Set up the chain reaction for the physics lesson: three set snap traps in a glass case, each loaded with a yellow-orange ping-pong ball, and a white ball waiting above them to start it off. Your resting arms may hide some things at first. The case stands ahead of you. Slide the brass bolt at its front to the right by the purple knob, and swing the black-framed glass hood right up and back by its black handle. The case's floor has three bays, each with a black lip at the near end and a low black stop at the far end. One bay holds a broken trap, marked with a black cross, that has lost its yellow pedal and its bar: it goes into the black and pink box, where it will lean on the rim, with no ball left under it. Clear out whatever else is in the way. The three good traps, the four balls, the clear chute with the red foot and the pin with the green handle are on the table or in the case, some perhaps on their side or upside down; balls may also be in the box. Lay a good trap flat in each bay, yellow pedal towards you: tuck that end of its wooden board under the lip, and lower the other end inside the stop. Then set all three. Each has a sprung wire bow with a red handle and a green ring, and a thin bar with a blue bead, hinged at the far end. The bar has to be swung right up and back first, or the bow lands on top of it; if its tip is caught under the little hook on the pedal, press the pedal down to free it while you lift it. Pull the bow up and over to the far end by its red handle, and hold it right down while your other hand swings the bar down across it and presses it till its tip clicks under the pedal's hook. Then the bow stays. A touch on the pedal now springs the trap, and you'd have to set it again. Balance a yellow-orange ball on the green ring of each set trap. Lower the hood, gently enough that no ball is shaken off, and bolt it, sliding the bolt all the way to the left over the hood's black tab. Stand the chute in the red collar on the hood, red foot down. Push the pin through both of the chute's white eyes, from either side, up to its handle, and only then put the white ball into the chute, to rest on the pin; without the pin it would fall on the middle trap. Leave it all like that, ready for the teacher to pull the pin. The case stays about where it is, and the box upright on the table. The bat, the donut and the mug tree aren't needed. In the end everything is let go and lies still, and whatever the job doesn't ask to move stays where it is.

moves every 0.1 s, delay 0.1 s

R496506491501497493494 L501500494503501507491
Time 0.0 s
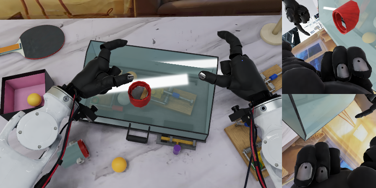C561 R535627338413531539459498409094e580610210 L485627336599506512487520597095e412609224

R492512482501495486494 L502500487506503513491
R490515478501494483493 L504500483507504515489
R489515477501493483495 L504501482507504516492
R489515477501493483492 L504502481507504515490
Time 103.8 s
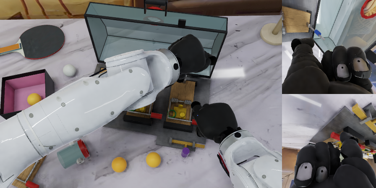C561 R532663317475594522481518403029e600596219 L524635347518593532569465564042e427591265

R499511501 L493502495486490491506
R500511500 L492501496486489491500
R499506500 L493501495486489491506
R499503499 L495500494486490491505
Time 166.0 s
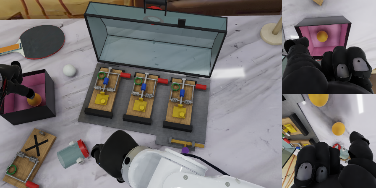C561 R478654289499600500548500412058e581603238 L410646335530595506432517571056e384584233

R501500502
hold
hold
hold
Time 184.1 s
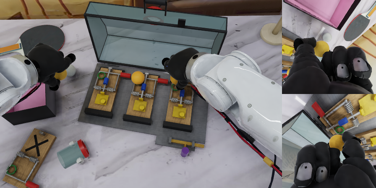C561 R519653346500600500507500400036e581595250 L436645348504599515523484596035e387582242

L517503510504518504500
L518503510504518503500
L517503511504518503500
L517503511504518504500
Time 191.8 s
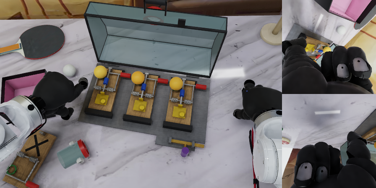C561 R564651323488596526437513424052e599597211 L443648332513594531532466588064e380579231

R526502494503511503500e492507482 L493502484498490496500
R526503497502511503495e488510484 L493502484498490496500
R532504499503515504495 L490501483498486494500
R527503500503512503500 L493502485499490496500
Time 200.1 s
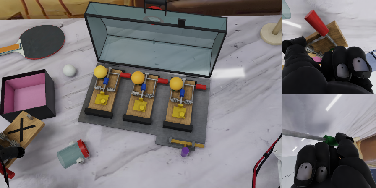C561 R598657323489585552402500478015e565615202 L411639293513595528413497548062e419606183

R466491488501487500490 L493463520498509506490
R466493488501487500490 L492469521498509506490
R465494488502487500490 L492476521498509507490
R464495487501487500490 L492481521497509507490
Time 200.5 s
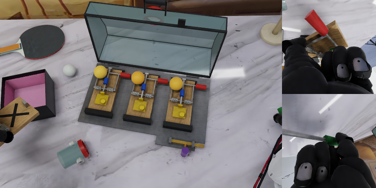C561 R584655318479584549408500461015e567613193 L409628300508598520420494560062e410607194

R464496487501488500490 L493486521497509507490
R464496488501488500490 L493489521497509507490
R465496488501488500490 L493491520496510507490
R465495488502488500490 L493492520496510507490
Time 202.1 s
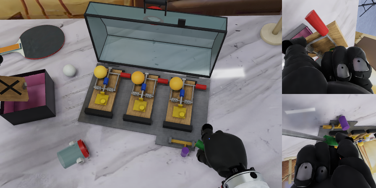C561 R528655297453584526453500412015e574605178 L398626329474596495466496594062e394597226

R464498489502487501490 L495508518496509506490
R465500489502487501490 L495508518496509507490
R466502489501487500490 L497503511498506504490
R466504490501487500490 L500498505
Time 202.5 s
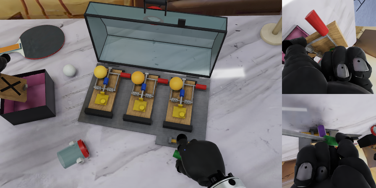C561 R514657291449584517470501405015e575606180 L396631335465593491477501597062e394595231

R467504491501487501490 L501496503
R467505490501487501490 L501496503
R469505491502488500490 L501497502
R473504493502489500490 L501498501
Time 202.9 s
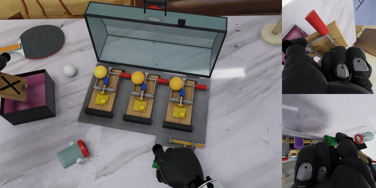C561 R501661286446584507487500401015e575607184 L396630335465593492478500598062e393595232

R479501496501492501490 L501498501
R486504499501495501490
R490507500502496501490
R493507501502497500490
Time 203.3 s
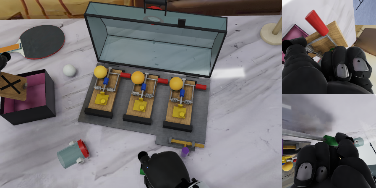C561 R494664283446584502498501400015e575609187 L396630335465593492479500598062e393595232

R494504502
R495502503
R497502503
R498502503
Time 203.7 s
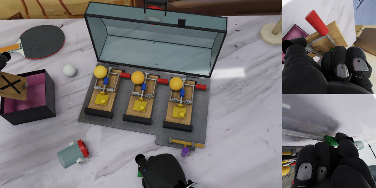C561 R493668283446584501499501400015e574609188 L396630335465593492479500598061e393595232

R497502503
R497503503
R497500503
R498499502
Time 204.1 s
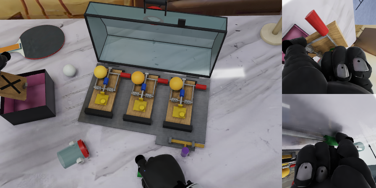C561 R493669283446584502499502400015e573610189 L396630336465593492479500598061e393595232

R499499502
R499499502
R499499502
R499499502
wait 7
R499499501500500500525 L500513499500498502490
R499499501500500500525 L500526498500497504490
R502487501500499500515 L502534496499497503490
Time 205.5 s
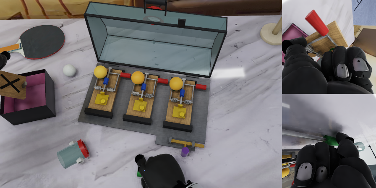C561 R493670283446584502499502400023e573610189 L395632336463593493477498597061e394596232

R503476502 L502531496499498502490
R503477503 L501520497
R502481502 L501514497
R503483501 L500510498499499501490
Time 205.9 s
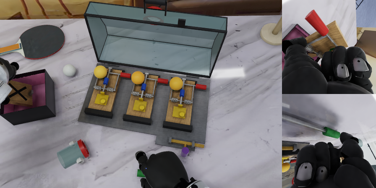C561 R494664283446584501500501400031e575609188 L396641336460592492475497597061e396598231

R503483502 L500509497
R502486502 L500508498
R501488502 L499506499
R501491502 L500505498
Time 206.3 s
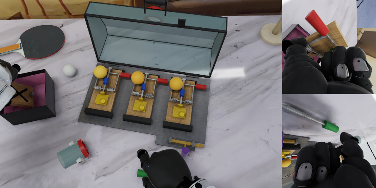C561 R495659283446584501500501400031e577608187 L396643335460591492475497597061e397598231

R500494502 L500507498
R500496501 L500509498
R500496501 L500511498
R499497501 L500510498
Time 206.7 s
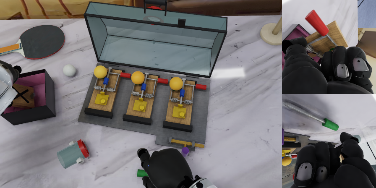C561 R495658283446584501500501400031e577608187 L396645335460591492475497597061e397599231

R499497502 L500507498
R500497502 L500504498
R500498501 L499503498
R500499501 L499503498
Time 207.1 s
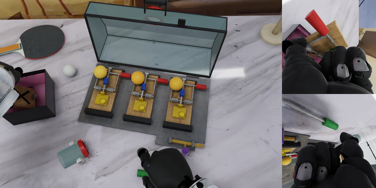C561 R495657284446584501500501400031e577608187 L396647335460591492475498597061e398599231

L500502499
hold
hold
hold
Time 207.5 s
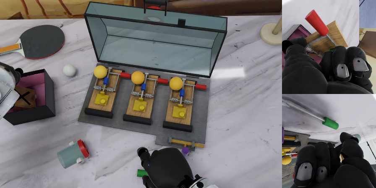C561 R495657284446584501500502400031e578607187 L396647335460591491475498597061e398599231

hold
R515498501503499495500 L499500499500500500517
R529496503506497489500 L499500500500500500517
R523497502505498491500 L500500500500500500513
R521496502505498492505 L503485500
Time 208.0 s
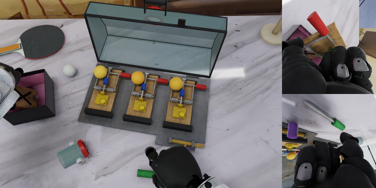C561 R502656285453588504503506400031e582605187 L396647335460591491474498597070e398599231

R527496501506498490505 L505470501
R524497502505498491500 L505470505
R521498501504498492500 L508471507502502498500
R524497501505498491500 L514469506501503497500
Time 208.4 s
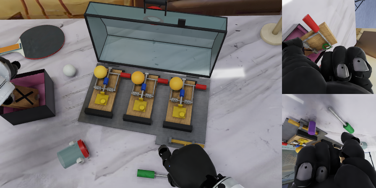C561 R511655285464593510507513401035e589601187 L398639335460591491475499597072e397598232

R525497501505498491500 L514465508503502497500
R524497501504498491505 L517467510503503496495
R524497502505498491505 L520468510503504495495
R524496502505497491500 L521467511503504494500
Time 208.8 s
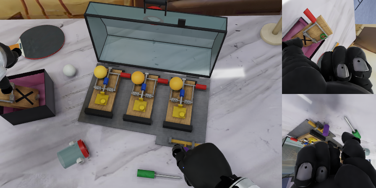C561 R521654286477596515512519402037e595597187 L404627337465593494478498598070e398597236

R515498500503498494500 L514477508503502496500
R506499500 L515478508503502496500
L520475509502503495500
L523469512503504494500e502493516
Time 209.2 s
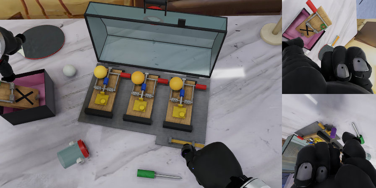C561 R526653286483597518516521403038e598594187 L411618340471596497481498598069e399596240

L515478509503503496500e499493511
L517482509503503497493
L526483511503504494493
L532480514504505493500
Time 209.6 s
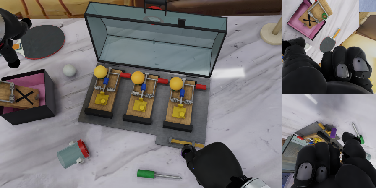C561 R526653286483597518516521403038e598594187 L419609343478598501486496599063e401595245

L520487509502503496500
L521492509502504495500
L528494512502505493500e505496510
L534493515503505492500e507496512
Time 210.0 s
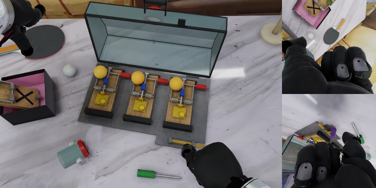C561 R526653286483597518516521403038e598594187 L429605347486599505491494599062e405594249

L521494510503503496500
L523495510502504496492
L530495513503504494492
L536494515503505492500
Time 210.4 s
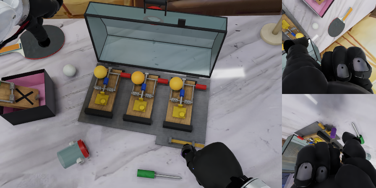C561 R526653286483597518516521403038e598594187 L440603352495599509495491599055e408594253

L523497509502504495500
L523496510502504495500
L529496513503504493500
L536495514503505492500
